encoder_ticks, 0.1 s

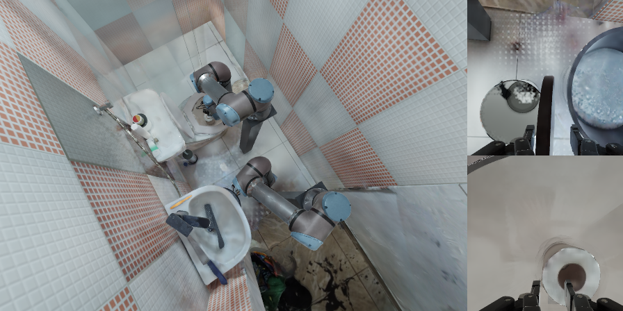R joints 2 36 65 -191 -90 -327, 151 -649 387, 0 0 -100, 87 -50 0, 30. L joints 19 36 73 -200 -84 16, 254 38 406, 10 1 -99, 99 5 11, 44. Camera 332 32 2267, -8 -14 -99, -86 51 0
2076,2462,2783,-121,1027,-1670,30,2259,2459,2877,-228,1096,2232,44

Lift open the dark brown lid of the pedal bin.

2076,2462,2783,-121,1027,-1670,30,2260,2457,2877,-226,1095,2233,50
